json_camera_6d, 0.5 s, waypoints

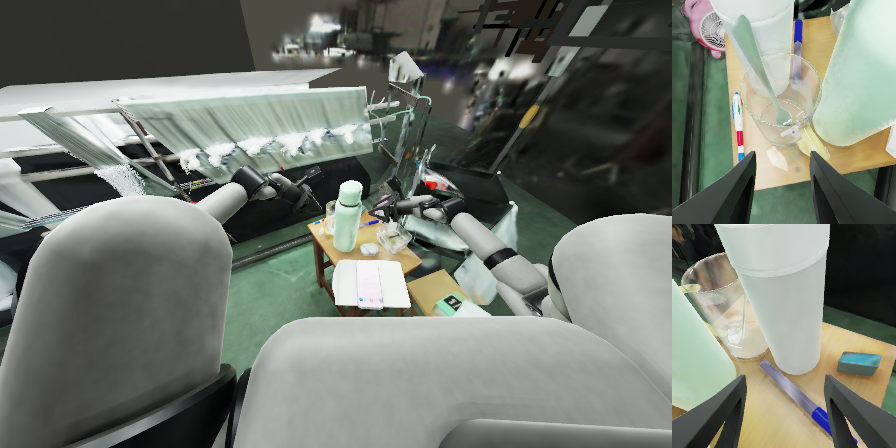R 139 -53 691, -84 4 53, 44 -52 74, 51. L -64 -60 639, 65 30 70, 36 68 -63, 36. Base. Camera 556, 2 -70 -71
{"right": {"position": [0.139, -0.053, 0.691], "rotation": [-0.307, -0.856, -0.417, 0.439, -0.516, 0.736], "gripper": 0.051}, "left": {"position": [-0.064, -0.060, 0.639], "rotation": [0.671, -0.664, -0.331, 0.363, 0.683, -0.634], "gripper": 0.036}, "base": [0.000, 0.000, 0.000]}

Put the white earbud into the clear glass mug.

{"right": {"position": [0.134, -0.073, 0.768], "rotation": [-0.295, -0.949, -0.112, 0.742, -0.302, 0.598], "gripper": 0.057}, "left": {"position": [-0.089, 0.010, 0.695], "rotation": [0.484, -0.798, -0.359, 0.548, 0.597, -0.586], "gripper": 0.037}, "base": [0.000, 0.000, 0.001]}
